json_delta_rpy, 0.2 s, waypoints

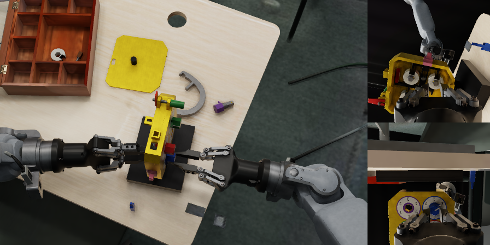R 387 174 80, -21 98 1, -98 -21 -1, 19. L 375 228 85, 44 -90 -6, -25 -6 -97, 23. Camera 108 33 1015, 35 15 -92, 40 -92 0

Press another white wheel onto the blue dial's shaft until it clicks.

{"right": {"rotation": {"roll": 0.0, "pitch": 0.0, "yaw": 0.1}, "grip": 0.00}, "left": {"position": {"x": -1.1, "y": -2.5, "z": -2.7}, "rotation": {"roll": 0.4, "pitch": 0.2, "yaw": 0.0}, "grip": 0.26}}
